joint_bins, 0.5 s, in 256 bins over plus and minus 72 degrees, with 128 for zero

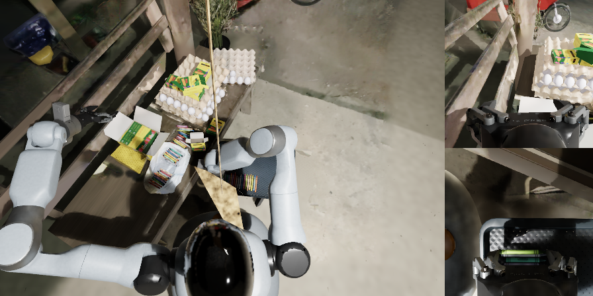R joints -132 -90 64 99 111 -41 0, 401 -36 -62, 2 -10 -100, 97 -24 5, 83. L joints 95 26 -54 -76 -98 30 30, 655 439 321, 74 -33 -58, -40 -92 2, 102. Camera 6 -18 1156, 43 -3 -90, -10 -99 -2

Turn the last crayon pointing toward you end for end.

127 128 128 128 131 128 131 196 128 128 128 128 128 128 128 255
